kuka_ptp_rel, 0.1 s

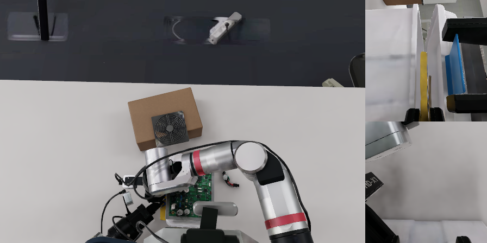R joints -113 -14 90 -87 95 -64 100, 247 147 149, 0 14 -99, 100 1 0, 48. L joints 14 43 -29 -103 -1 -40 -11, 196 129 119, 68 -73 -4, 0 -6 100, 6. Camera 59 33 1261, 36 2 -93, 4 -100 -1

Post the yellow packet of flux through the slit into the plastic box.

R: GRIP(33.8)
L: PTP_REL {A1 -0.33, A2 -0.31, A3 -0.15, A4 0.77, A5 -0.08, A6 -0.44, A7 0.05}
L: GRIP(21.3)
